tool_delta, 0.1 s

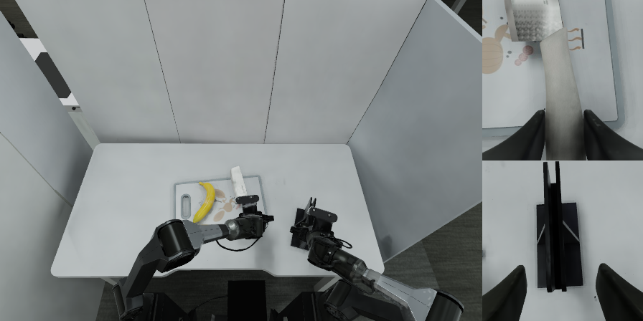R 250 882 339, 17 80 57, 95 2 -31, 52. L 53 985 427, 2 87 50, 99 -8 8, 29. Camera 1050, 1 82 57, 100 -2 0

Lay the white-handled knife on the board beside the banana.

R491496507499505498499 L498498515506504505471
